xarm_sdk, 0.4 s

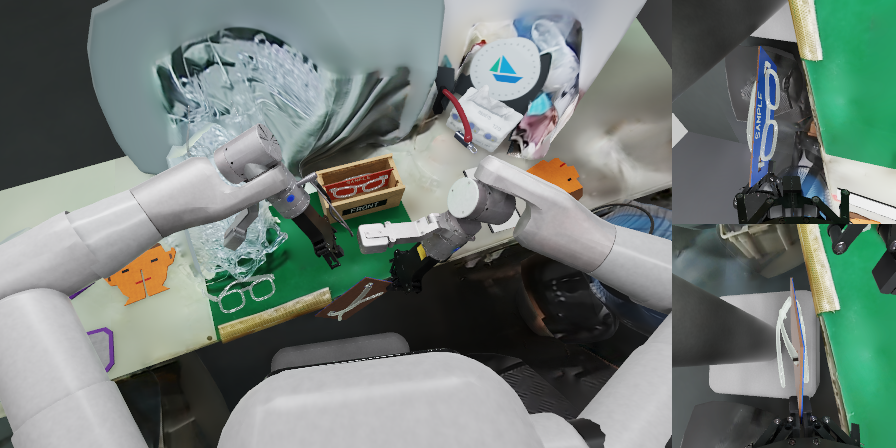R 259 -112 130, -24 47 -85, 97 4 -25, 2. L 325 -14 179, -42 -45 -79, 90 -7 -44, 0. Camera 119 20 844, 37 -5 -93, -15 -99 0
right.set_servo_cartesian([258.5, -112.1, 129.9, -163.8, -27.5, 84.5])
right.set_gripper_position(29)
left.set_servo_cartesian([324.6, -13.7, 178.8, -151.0, 25.6, 99.3])
left.set_gripper_position(0)

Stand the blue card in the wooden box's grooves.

right.set_servo_cartesian([258.7, -106.1, 130.6, -163.1, -26.3, 84.5])
right.set_gripper_position(0)
